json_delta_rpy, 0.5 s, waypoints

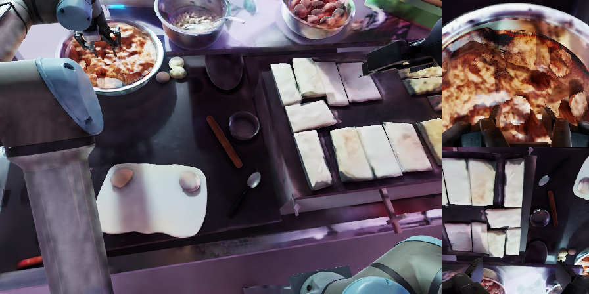R 376 -362 713, 45 1 -89, -2 100 0, 88. L 850 225 319, 3 0 -100, -7 100 0, 56. Camera 89 2 1056, 43 -14 -89, -15 -99 8

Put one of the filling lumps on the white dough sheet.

{"left": {"position": {"x": 4.6, "y": -5.9, "z": -22.0}, "rotation": {"roll": 0.4, "pitch": 2.1, "yaw": 1.1}, "grip": 0.63}}
